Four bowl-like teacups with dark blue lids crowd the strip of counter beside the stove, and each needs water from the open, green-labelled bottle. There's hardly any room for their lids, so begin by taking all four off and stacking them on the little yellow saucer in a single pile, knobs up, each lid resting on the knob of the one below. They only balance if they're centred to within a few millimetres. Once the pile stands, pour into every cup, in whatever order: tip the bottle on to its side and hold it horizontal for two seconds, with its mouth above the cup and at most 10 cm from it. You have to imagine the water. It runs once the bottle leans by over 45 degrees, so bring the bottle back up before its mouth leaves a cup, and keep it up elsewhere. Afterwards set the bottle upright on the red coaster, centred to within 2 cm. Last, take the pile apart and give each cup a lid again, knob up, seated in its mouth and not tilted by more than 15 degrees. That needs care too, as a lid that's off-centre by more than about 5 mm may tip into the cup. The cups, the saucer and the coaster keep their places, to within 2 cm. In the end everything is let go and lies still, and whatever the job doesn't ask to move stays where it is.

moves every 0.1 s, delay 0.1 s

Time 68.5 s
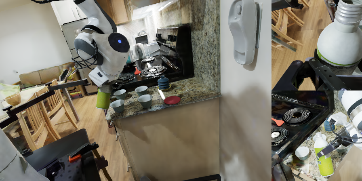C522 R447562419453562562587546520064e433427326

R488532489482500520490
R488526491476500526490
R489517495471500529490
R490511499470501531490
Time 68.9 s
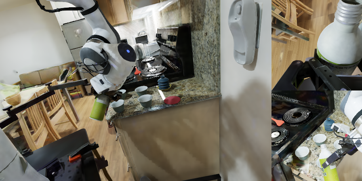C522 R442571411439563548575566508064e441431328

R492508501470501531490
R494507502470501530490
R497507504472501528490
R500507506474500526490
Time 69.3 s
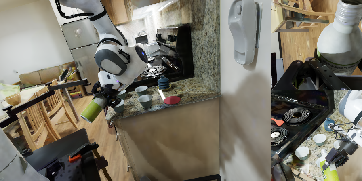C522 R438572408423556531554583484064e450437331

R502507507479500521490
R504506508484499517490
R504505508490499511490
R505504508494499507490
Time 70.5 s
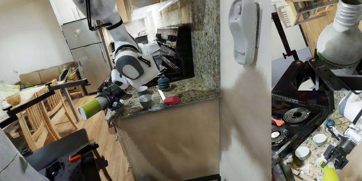C522 R439574410413544520536587466064e459446337

hold
hold
R500498499
R500498499
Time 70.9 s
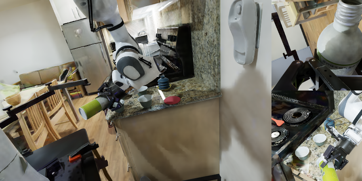C522 R439574410412544520536587466064e460447337

hold
hold
hold
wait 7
R498500499
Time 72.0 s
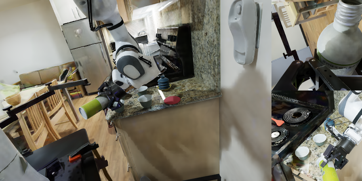C522 R439573410412544520536587466064e459447337

R498501499
R498501499502500497490
R499501499505500494490
R501500501512500488490
R503500504518501483490
R504498508524502478490
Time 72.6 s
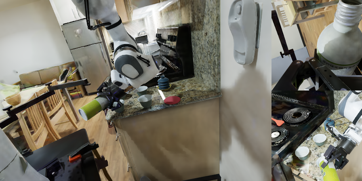C522 R439574410415548522542587473064e457444336

R506497508528502474490
R509495509531502471490
R512493509532501469490
R515491511532501468490
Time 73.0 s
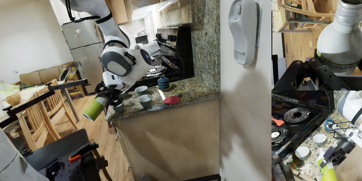C522 R441572414428557540562579498064e449437332

R517489512532501467490
R520476511527501471490
R521465509523501475490
R532452507518502479490
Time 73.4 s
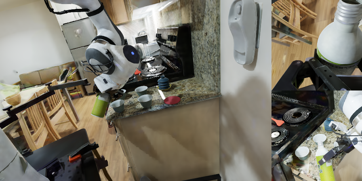C522 R445567419444559558580557519064e440430328

R542444506516502481490
R557456503513501486490
R568472500511501490490
R575497497506501496490
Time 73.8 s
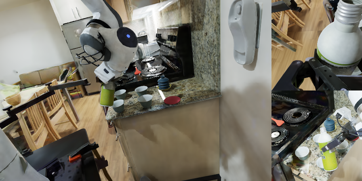C522 R459553420455560566589539524064e433426324

R578517496502500501490
R568536496497500507490
R558549498493501513490
R538554500489501517490
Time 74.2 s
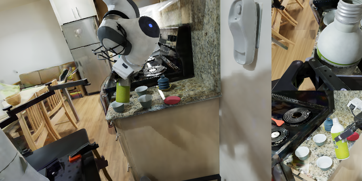C522 R478557415456562565589540523064e442430323

R522553501486501519490
R507542499480501523490
R497531497474501526490
R494521496470501529490
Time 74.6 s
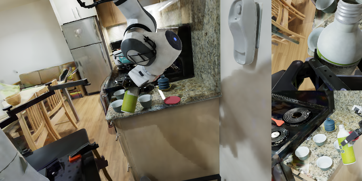C522 R481569411443562553578561513064e455439326

R494515495468501529490
R496513496468501529490
R499513497469501529490
R502514500471501527490
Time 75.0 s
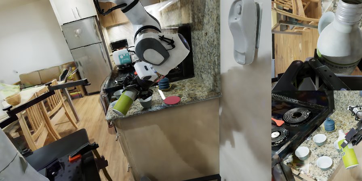C522 R476570407426558534558581490064e461446331

R504515502474501524490
R506515504479501519490
R507515506484500515490
R507513506490500510490
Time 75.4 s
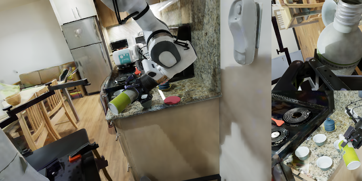C522 R475571406415547522540586470064e467454335

R507512506494500506490
R507510506497500503490
R506509505
R505508505
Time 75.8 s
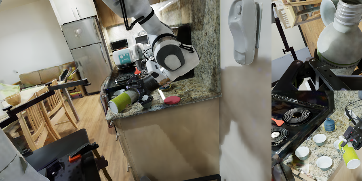C522 R476572406413545521536587466064e470458337

R504508505
R503508504
R502507503
R501505502
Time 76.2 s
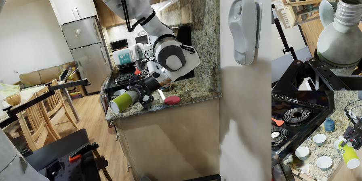C522 R477573407413544520536587466064e470460337

R501502501
hold
R500497499
R500497499
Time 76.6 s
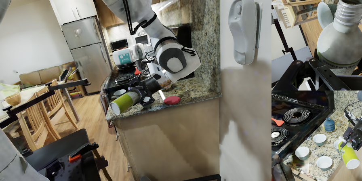C522 R477574407412544520536587466064e471462338

R499498499
R499498499
R499498499
R499498499
R499498499
R499498499
R499498499
R499499499
R498499498
R498500498
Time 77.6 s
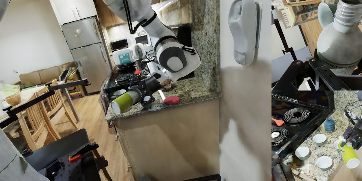C522 R477574407413544520536587466064e471461338

R498500498
hold
hold
hold
hold
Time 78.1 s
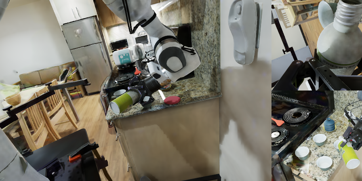C522 R477574407412544520536587465064e470461338

hold
R501501501503500497490
R501501502506500494490
R503501503513500488490
R503501504518500483490
R504498507525501479490
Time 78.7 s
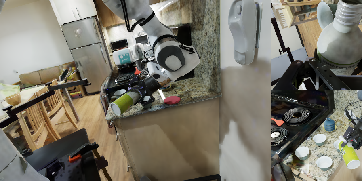C522 R478575407416549522543586473064e469457336

R504495510529501476490
R506493513532502473490
R508492513533502471490
R510489515534502470490
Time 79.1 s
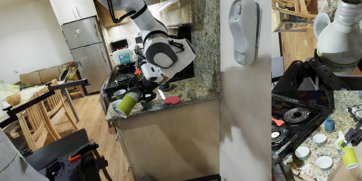C522 R481574411429559539563577497064e463448332

R512488516533501469490
R515463518532501470490
R516439519531501470490
R514443514522501478490
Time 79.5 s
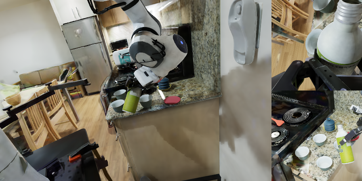C522 R485566417446560560582554520064e456440327

R511457507513501486490
R514473503507502491490
R518481506506503494490
R535485511509505492490
